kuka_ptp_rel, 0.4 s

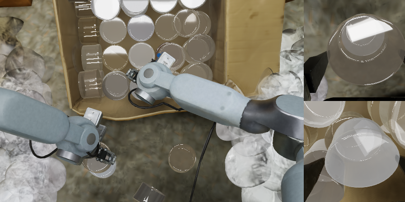R joints -9 75 -60 69 138 9 54, 540 26 125, 33 13 -93, -52 -81 -29, 98. L joints 149 62 -57 -110 -141 6 -32, 290 176 145, 1 1 -100, -31 -95 -1, 93. Camera 103 4 1195, 33 0 -94, -1 -100 0

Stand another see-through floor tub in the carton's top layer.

R: PTP_REL {A1 0.44, A2 -1.14, A3 0.08, A4 3.09, A5 -0.01, A6 1.03, A7 1.50}
R: GRIP(101.4)
L: PTP_REL {A1 -6.50, A2 -1.68, A3 -0.21, A4 -6.90, A5 -0.89, A6 -1.22, A7 -3.69}
L: GRIP(75.9)
